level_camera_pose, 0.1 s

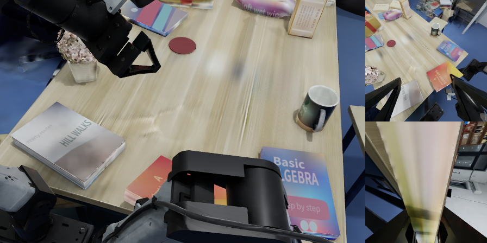R 72 637 313, 50 40 76, 18 -91 36, 31. L -47 341 454, 59 71 38, 56 -1 -83, 98. Camera 696, 6 75 66, 100 -8 0
R518659328550540576518409536031 L488585364559571538556499417098

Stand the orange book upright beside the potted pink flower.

R516651329549543576522409537000 L487584364558571540557500418098
